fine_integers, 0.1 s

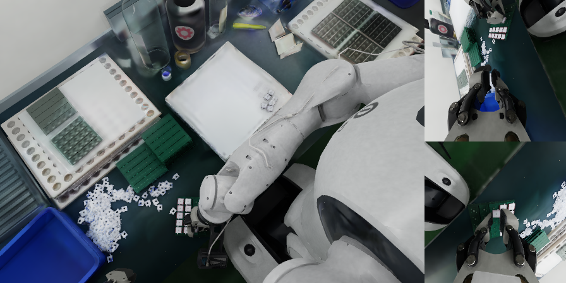R 182 303 32, -2 43 -90, 65 69 32, 15. L 205 487 129, 30 -76 -58, -65 28 -71, 0. Camera 158 261 819, 23 -20 -95, -66 -75 0
18159,30291,3228,-10054,-27239,-6093,1502,20511,48687,12890,11922,-24567,14141,0

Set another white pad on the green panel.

17813,30548,2340,-10077,-27277,-5991,816,20519,48660,12916,11921,-24568,14142,28
